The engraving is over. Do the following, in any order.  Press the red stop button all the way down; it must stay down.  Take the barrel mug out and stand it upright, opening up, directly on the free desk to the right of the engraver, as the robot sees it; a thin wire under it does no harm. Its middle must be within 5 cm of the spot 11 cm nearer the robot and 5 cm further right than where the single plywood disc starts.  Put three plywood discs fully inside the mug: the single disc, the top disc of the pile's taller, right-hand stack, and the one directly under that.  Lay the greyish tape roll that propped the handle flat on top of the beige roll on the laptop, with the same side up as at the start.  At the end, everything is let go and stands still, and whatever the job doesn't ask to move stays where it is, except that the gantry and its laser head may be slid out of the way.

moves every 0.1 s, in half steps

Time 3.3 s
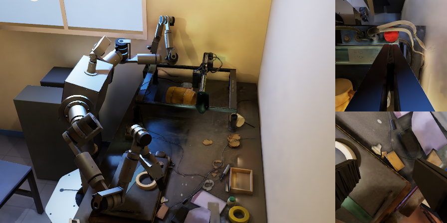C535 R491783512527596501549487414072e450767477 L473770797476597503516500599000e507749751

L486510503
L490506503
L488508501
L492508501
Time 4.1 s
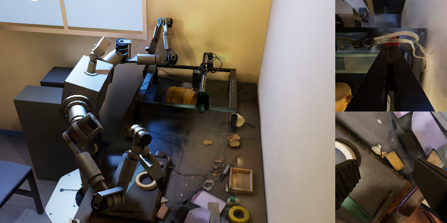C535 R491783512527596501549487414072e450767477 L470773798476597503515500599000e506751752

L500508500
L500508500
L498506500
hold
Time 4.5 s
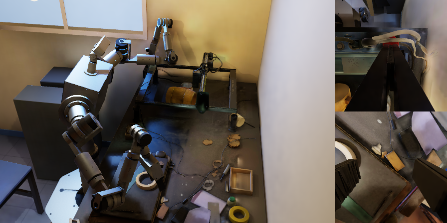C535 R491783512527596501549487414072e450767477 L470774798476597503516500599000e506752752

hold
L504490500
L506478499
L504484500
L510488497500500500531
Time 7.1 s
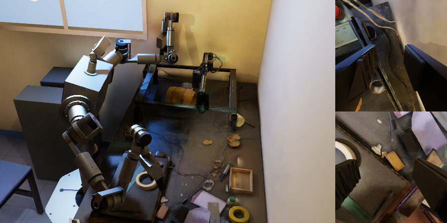C535 R491783512527596501549487414072e450767477 L494762811495597525552481583037e506749755

L558478532516546496500e487514526
L559478528516548498500e485514526
L558480520514550501500e485514528
L558480514515552505500e483512528
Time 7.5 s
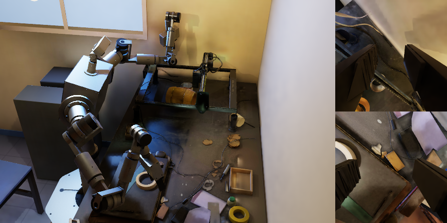C535 R491783512527596501549487414072e450767477 L507758816508593535578472556037e503751761

L557482506515552509500e483512528
L556486496513552511500e483510528
L551492491509552513500e483508526
L545496485510552515500e483508526
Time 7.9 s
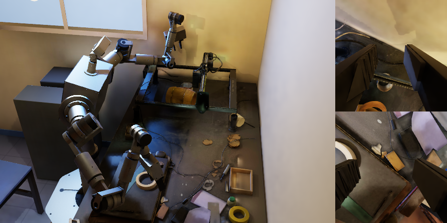C535 R491783512527596501549487414072e450767477 L519755815516591538595476518037e499753766

L538502482508550517500e482508524
L534506478506546519500e484506522
L528510477506544519500e484506520
L520512476506540519500e486506520
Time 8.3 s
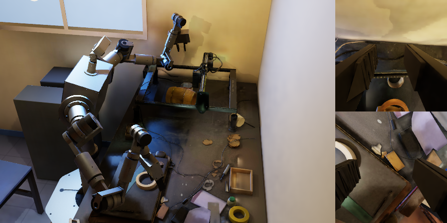C535 R491783512527596501549487414072e450767477 L526757810517591537598489484037e496755771

L514514476504536518500e486504518
L510516479502532518500e489504515
L506514483502526516500e491502513
L505512485501520512500e493502511
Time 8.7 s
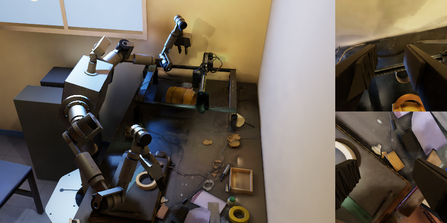C535 R491783512527596501549487414072e450767477 L529760805514593535593500462037e494755773

L503510490501514510500e495500507
L499506494501508506500e496500504
Le498500502
hold
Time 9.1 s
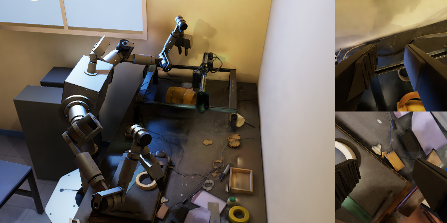C535 R491783512527596501549487414072e450767477 L529761804513593535590504458037e493756774

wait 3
L504498500500502500500e500498502
L512496501502508500500e498496504
L522492500506516499500e495496509
L532488497510524499500e493492515
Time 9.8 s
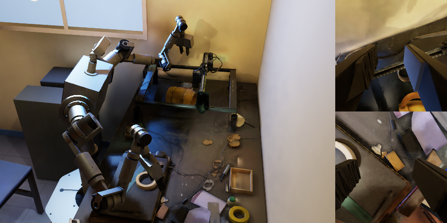C535 R491783512527596501549487414072e450767477 L532759804516592536586505450037e492755776

L539486492510530499500e492490517
L547486485512536499500e490488521
L552488475512542501500e486486524
L551494465512546503500e487482526
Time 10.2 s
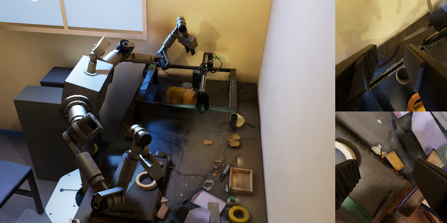C535 R491783512527596501549487414072e450767477 L543757799528589537568509427037e490752780

L548502455513548505500e485482526
L543512445511550509500e485480526
L536524436507552513500e485476526
L525536429506552516500e483476526
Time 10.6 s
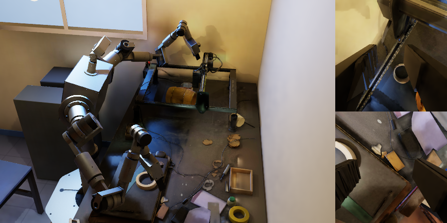C535 R491783512527596501549487414072e450767477 L552760786535589530535518408037e487748786

L511548427502550520500e483476526
L496558426500548522500e482476524
L482566425496544524500e482476522
L469570429495538527500e484476520
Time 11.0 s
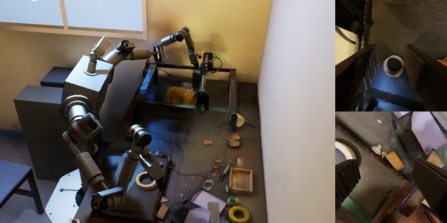C535 R491783512527596501549487414072e450767477 L551773769528594517497519402037e483743790

L457570436493534527500e486478518
L450568443491530525500e486480518
L447562449491524525500e486480516
L445554457491520525500e489482511
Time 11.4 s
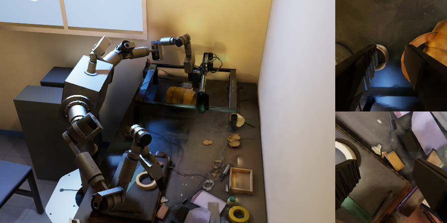C535 R491783512527596501549487414072e450767477 L540787757513599505474509404037e480739794

L450544465490514521500e491486509
L457534474492510517500e491488509
L466524483495508513500e493492507
L481514490497504506500e496496504
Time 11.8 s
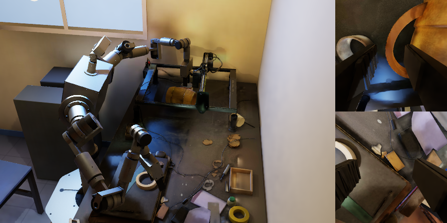C535 R491783512527596501549487414072e450767477 L532793751502600499466500406037e479736795

L494506497e498498502
hold
hold
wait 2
L500512502
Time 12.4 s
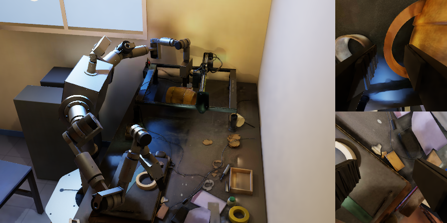C535 R491783512527596501549487414072e450767477 L532794751501600499466499406037e478736795

L500524504502498500500
L498518504
L498518502
L500524502
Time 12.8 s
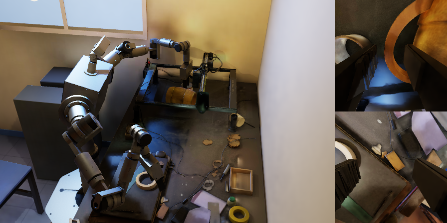C535 R491783512527596501549487414072e450767477 L532798752502600500466500406037e478737796

L498528504
L498528504
L498522502
L498524502
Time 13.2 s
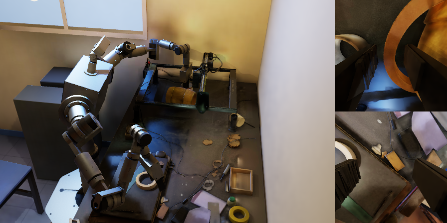C535 R491783512527596501549487414072e450767477 L532804752502600500467500406037e477738796

L500526500
L498518502
L500506500502500500462
L500500500500500500462
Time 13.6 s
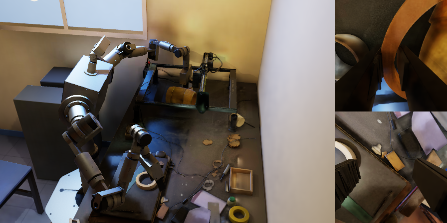C535 R491783512527596501549487414072e450767477 L532807752501600500467501406017e476739796

L500500500500500500483
L500500500500500500483
L500500500500500500483
L496492500
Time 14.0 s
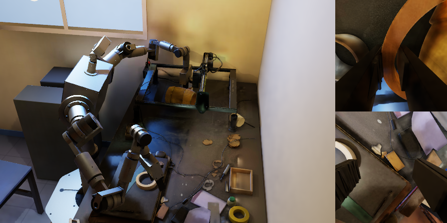C535 R491783512527596501549487414072e450767477 L531807753501600500467501406017e476738797

L494484499
L486486497
L479490496
L478492498
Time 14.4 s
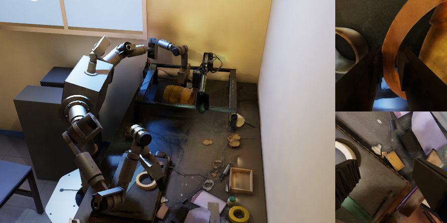C535 R491783512527596501549487414072e450767477 L528804752501600501466501406017e475737798

L480492498
L484494498
L486496497
L486496497
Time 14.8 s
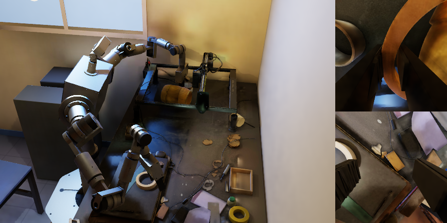C535 R491783512527596501549487414072e450767477 L525803752501600501466501406017e473735799

L488494499
L488496499
L490496499
L490496499
